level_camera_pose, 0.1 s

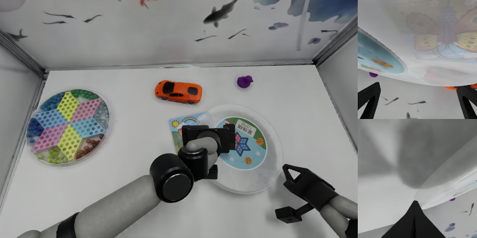R 321 491 56, -10 74 67, -83 -43 36, 0. L 95 465 165, 18 76 63, -98 20 4, 90. Camera 551, 1 92 39, 100 -1 0
R580623264490574567417457536000 L524616291518576563402520504090

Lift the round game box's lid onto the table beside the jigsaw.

R582622265490572568417456535000 L528618290519576562402520505089
